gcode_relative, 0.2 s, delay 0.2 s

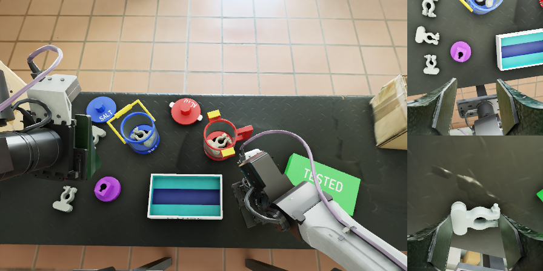R 184 -109 18, 24 9 -97, 36 -93 0, 62. L 239 252 241, 46 -15 -87, -14 -99 9, 53. Camera 102 30 702, 38 1 -93, 1 -100 0

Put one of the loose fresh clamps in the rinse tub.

T1 G91 G1 X5.6 Y12.3 Z41.7 A8.1 B-1.4 C0.2 S20.3
T2 G91 G1 X7.1 Y-32.5 Z3.6 A-8.4 B8.3 C4.5 S52.7
